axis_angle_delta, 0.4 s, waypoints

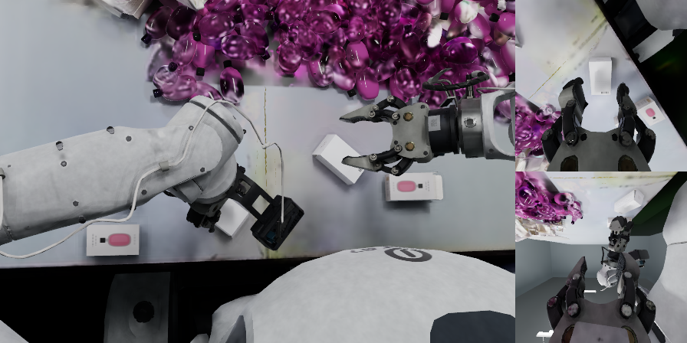R 274 -72 195, 0 79 -62, -100 0 0, 56. L 190 86 72, -22 -27 -94, -78 62 1, 56. Camera 153 197 857, 11 -21 -97, -2 -98 21

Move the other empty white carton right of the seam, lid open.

right position: 0.0 0.0 0.0; rotation: -0.01 0.91 -0.41 0.1; gripper: 5.6
left position: 0.2 0.1 -5.2; rotation: 0.26 -0.89 -0.38 0.1; gripper: 5.6
